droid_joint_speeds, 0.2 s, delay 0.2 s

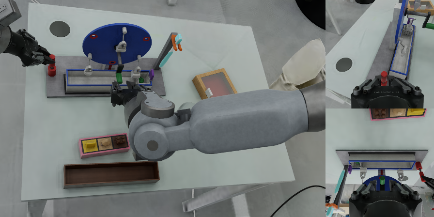R joints 29 79 -92 101 -45 -18 -65, 566 15 151, 72 3 -69, -4 100 0, 31. L joints 6 -53 35 -46 -25 15 63, 669 182 85, 22 -61 -76, -94 -35 0, 16. Camera 161 195 880, 40 -33 -86, -13 -94 31

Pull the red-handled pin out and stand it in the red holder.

[0.00, 0.00, 0.00, 0.00, 0.00, 0.00, 0.00, 0.71, 0.02, -0.03, 0.00, 0.06, 0.01, -0.05, -0.01, 1.00]
